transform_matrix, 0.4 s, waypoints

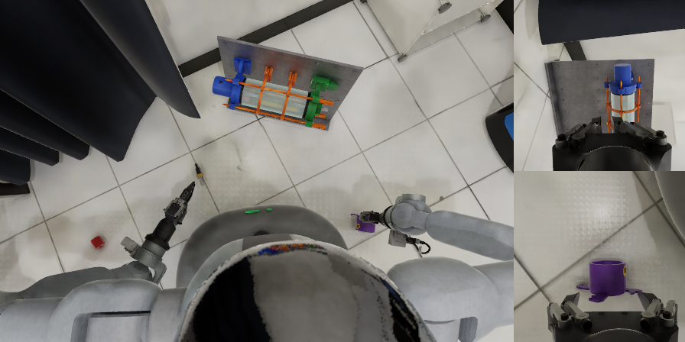R 144 -383 107, 0 0 -100, 20 98 0, 84. L 266 195 321, 84 -49 -22, 21 -9 97, 14. Camera 123 19 1268, 18 -1 -98, -6 -100 0
right matrix: -0.980 0.201 0.002 0.144 0.201 0.980 -0.003 -0.383 -0.003 -0.003 -1.000 0.107; gripper: 0.084
left matrix: 0.498 0.205 0.842 0.266 0.867 -0.087 -0.491 0.195 -0.027 0.975 -0.222 0.321; gripper: 0.014

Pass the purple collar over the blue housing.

right matrix: -0.975 0.224 0.007 0.143 0.224 0.975 0.000 -0.383 -0.007 0.001 -1.000 0.035; gripper: 0.086
left matrix: 0.498 0.206 0.842 0.266 0.867 -0.088 -0.491 0.196 -0.027 0.975 -0.222 0.321; gripper: 0.015
